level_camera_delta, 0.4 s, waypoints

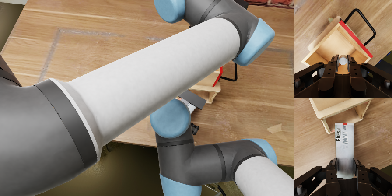R 96 647 220, 20 93 30, 84 0 -55, 33. L 174 537 391, 11 99 -13, 61 -17 -77, 17. Camera 745, 0 91 42, 100 1 0

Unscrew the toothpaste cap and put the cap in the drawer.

R517513517506491496467 L500519499500500500483
